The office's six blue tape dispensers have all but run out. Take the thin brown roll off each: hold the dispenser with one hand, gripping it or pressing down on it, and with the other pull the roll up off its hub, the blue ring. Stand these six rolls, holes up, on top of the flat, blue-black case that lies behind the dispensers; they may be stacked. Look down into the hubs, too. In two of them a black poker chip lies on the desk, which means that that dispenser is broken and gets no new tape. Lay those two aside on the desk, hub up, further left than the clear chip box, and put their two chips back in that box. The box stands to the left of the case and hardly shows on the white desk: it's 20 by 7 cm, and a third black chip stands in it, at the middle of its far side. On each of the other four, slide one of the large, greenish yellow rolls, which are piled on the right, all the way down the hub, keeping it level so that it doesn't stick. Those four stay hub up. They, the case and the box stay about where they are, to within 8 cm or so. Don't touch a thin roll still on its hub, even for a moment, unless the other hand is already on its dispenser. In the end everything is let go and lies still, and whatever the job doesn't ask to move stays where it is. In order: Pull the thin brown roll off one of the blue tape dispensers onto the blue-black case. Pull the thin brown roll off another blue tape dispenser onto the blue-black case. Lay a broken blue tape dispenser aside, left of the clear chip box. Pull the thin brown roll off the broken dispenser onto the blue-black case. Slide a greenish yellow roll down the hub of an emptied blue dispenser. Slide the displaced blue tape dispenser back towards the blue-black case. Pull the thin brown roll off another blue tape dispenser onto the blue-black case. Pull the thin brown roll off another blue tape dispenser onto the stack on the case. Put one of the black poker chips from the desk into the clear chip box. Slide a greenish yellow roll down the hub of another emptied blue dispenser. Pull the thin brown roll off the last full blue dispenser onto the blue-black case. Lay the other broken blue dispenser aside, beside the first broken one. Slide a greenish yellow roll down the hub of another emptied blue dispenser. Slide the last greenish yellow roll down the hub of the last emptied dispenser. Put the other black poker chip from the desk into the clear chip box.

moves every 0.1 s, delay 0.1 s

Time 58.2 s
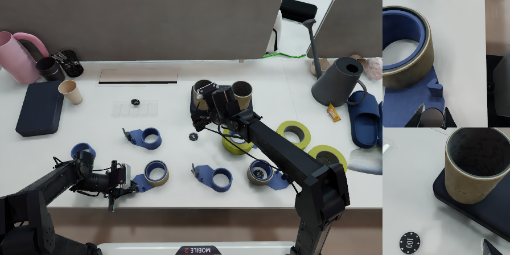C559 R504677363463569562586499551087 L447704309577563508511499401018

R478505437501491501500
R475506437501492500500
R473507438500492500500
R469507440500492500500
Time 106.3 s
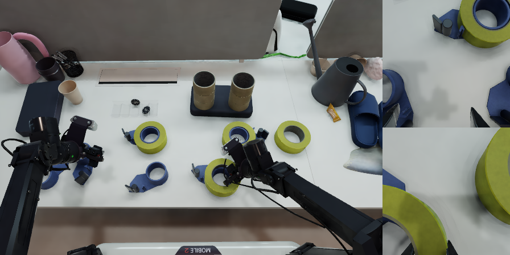C559 R527698327463582544578502563027 L417673331519585549594499466063

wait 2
R500500500500500500516 L518502497500503500500
R500500500500500500516 L536504495500506500500
R500500500500500500512 L554505493500508500500
R502503499 L560505493501508500500
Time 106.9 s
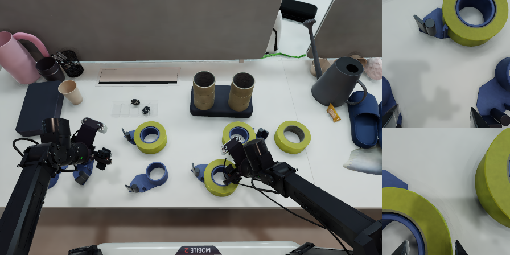C559 R527697327462581545578502563041 L429674329522586546591500457063

R504492496 L566506492501509499500
R507481494 L568506492501508499500
R528477500499504499500 L569506493501508499500
R547481507499509499500 L568507493501508499500
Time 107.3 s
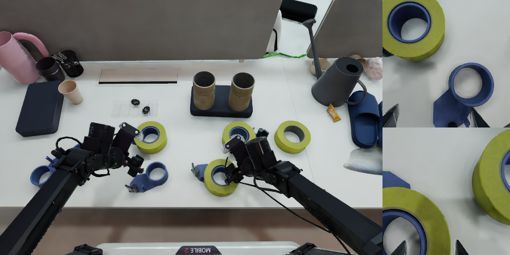C559 R530691327463581546579502561041 L456677325529586542583500444063

R562488512499512498500 L568507494501508499500
R565490514499512498500 L570504495502508499500
R567491515499512499506 L571504495502508499500
R566490515499511499506 L571504494501509499500
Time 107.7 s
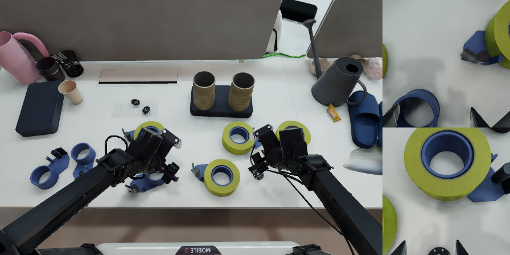C559 R556686334473581552589501545043 L483681322534586537573500432063

R565491516499511499506 L570505494501509499500
R564492516499511499500 L571505493501509498500
R562492515499511499500 L571505493501509498500
R560492514499511499500 L571504493501509498500
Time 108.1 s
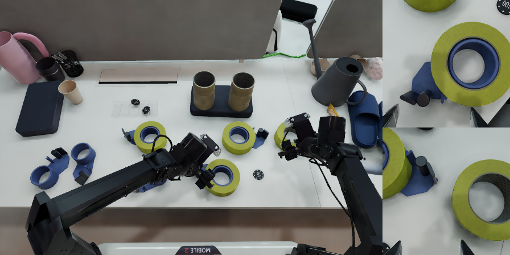C559 R581681342484581556596500528049 L510684319540586531562500422063

R548494511499509500500 L569504493501509499500
R537497508498507500500 L566505492501509499500
R517500503498503501500 L555506493500508500500
R505501500 L546505494500507500500
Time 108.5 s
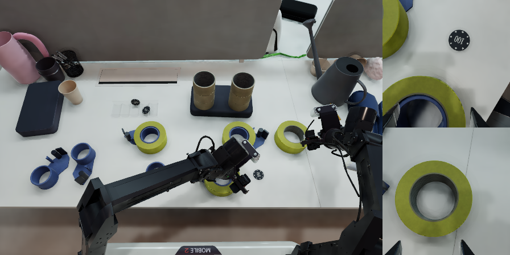C559 R597679347491581558598499518049 L536686316545585527552500415063

R498502498 L525502497500504500500
R499502498 L508500498
R499502498 L500497500
R499502499 L500497501
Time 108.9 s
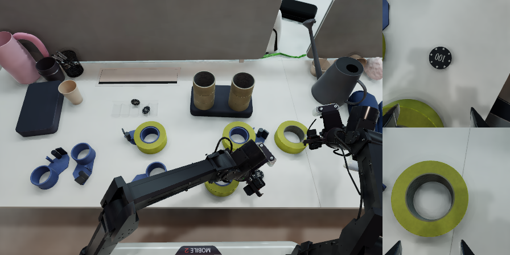C559 R596679347490581557598499518049 L542688315545586525549500413063

R499502499 L500497501
L500497501
L500497501
L501498501
L501498500
L501498500
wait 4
R503507508 L507508504501502500500
R506513515 L513518507500505500500
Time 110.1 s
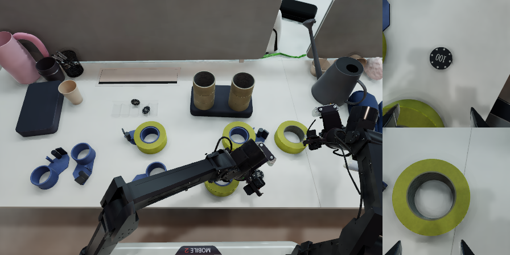C559 R596680347489582556598500518049 L543687316546585525548500412063

R511522527 L521535511500508501500
R513526535 L525547513499510502500
R514529538 L524546513500510501500
R513528537 L522542510500509500500
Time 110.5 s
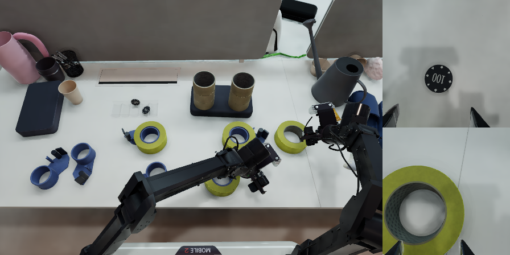C559 R600691358488583555598501519049 L551701321548586520539500408063

R509525527 L515532506500506500500
R505523518 L509526502500503500500
R503519511 L505521501
R502519507 L505519501
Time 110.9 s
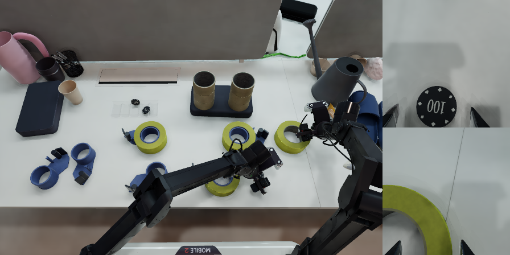C559 R602701365488582556598500520049 L556710323549585518534500406063

R501511503501501499461 L502516499499500501460
R502504502501501499461 L500510499499500501460
R502500502501501499475 L498508498499500502474
R501499502501501500484 L498508498499500502488
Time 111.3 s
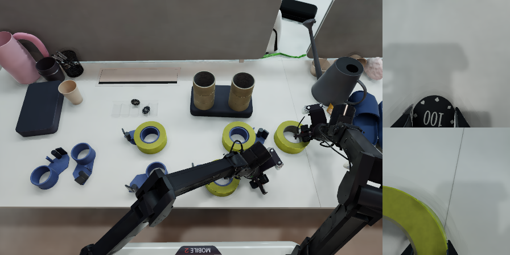C559 R602704366489582556598500520027 L557712324550585518534500406037

R501500501501501500484 L497509498499500502488
R501500501501501500484 L497509498499500502488
R501490501 L494497497
R501481501 L492485496
R500468495500499500490 L484467496
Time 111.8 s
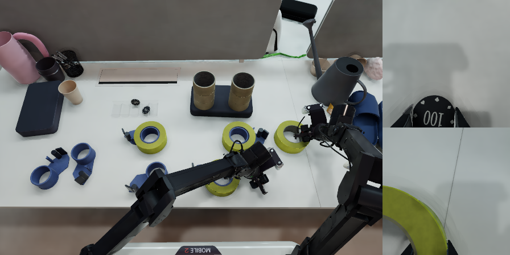C559 R602703365489583555598500519027 L556711323549586517534500406037

R499456493502497500490 L482450498500499500490
R494451486503493500490 L467453511501493498490
R487454479503490501490 L450468522501487499490
R468467476502488502490 L439484532500483500490
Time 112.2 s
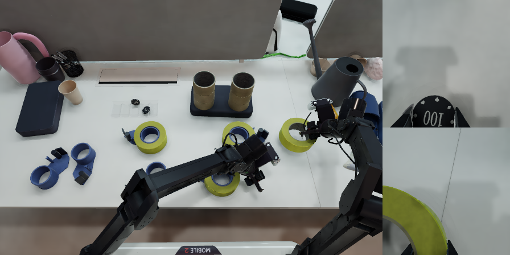C559 R602689359488583554597498524027 L544698323547586519539499408037

R454476477502488502490 L437487539501481499490
R444487480502488503490 L439487537502481498490
R444492482502489503490 L440486536502481498490
R447493484502490502490 L440487535502481498490
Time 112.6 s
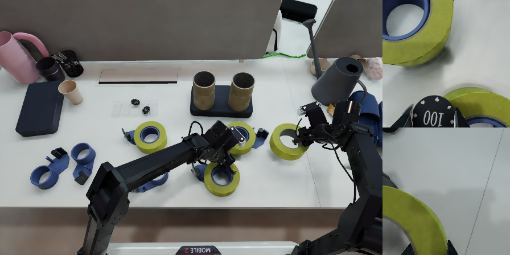C559 R584685350480583551593499537027 L519695337540587530560500420037

R448492485503491502490 L439488536502481498490
R449492486503492501490 L438489536502481499490
R449493485503492501490 L438489535502481499490
R449493485503492501490 L437489534502482499490
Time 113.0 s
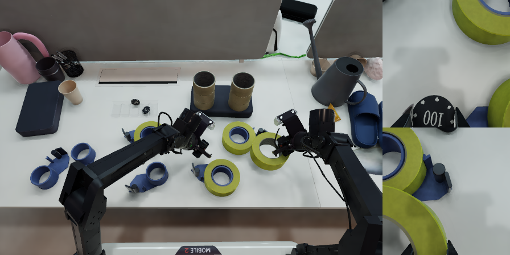C559 R565685342474583549588499548027 L495692349532586539578500437037

R449493485503492502490 L437490534502482499490
R449493486502493502490 L437490534501482499490
R449493486502493502490 L437490533501482500490
R449493486502493502490 L438490532501482500490
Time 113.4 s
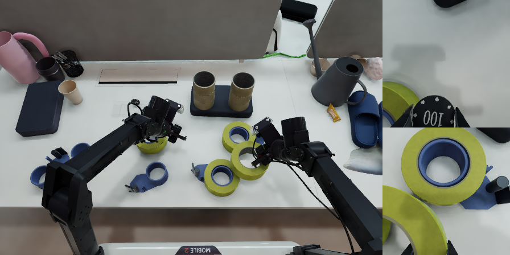C559 R545685334469583545581499558027 L470690362522586546590500457037

R449493486503493502490 L438490533501482500490
R448493487503493502490 L437492533501481500490
R448493488503493503490 L435494532500481500490
R447493490502493503490 L439494530500482500490
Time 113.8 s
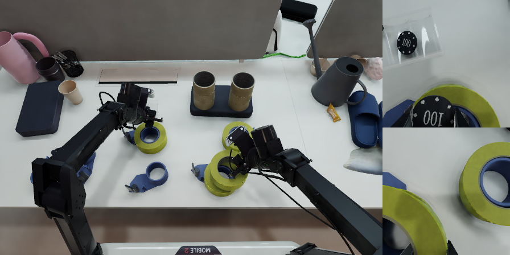C559 R526685326464584541574499568027 L446687374511585551598500479037

R446492493502493503490 L441494529500483500490
R445491495503493503490 L449495525500485500490
R444491496503493503490 L455496521500487500490
R444491497503493503490 L475497511500492500490
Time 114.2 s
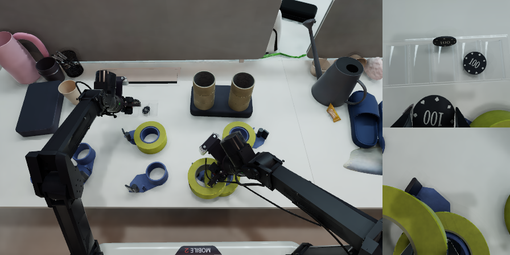C559 R507686321460584536566499575027 L426686384501585552600500499037

R443491497503493503490 L491498504500497500490
R447491498503494504490 L500498500
R451491498502494504490 L501498501
R462491500502496503490 L500498500
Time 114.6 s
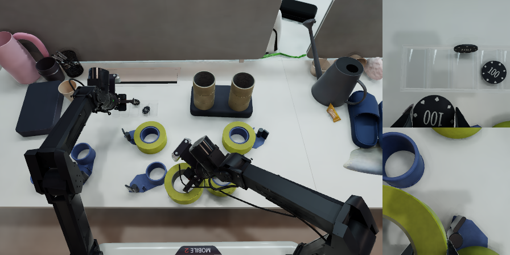C559 R488686318456584532558498582027 L423686385499586552600500502037

R471491501502497503490 L500498500
R484492501502499503490 L500498500
R493492502 L500498500
R495491504502500503490
